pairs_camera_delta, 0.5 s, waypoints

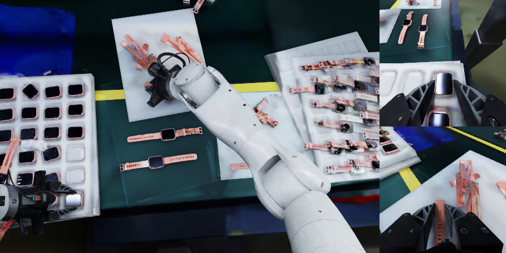R -120 -125 905, -59 -11 80, 53 -80 28, 18. L -315 196 763, 52 20 83, 10 95 -29, 36. Camera 851, 6 -29 -95

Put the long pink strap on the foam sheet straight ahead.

R: position x=+0 y=-3 z=-13 rotation rx=+0.0 ry=+0.0 rz=-0.1 grip=+15 | L: position x=+2 y=-6 z=-14 rotation rx=+0.3 ry=+0.3 rz=-0.1 grip=+15
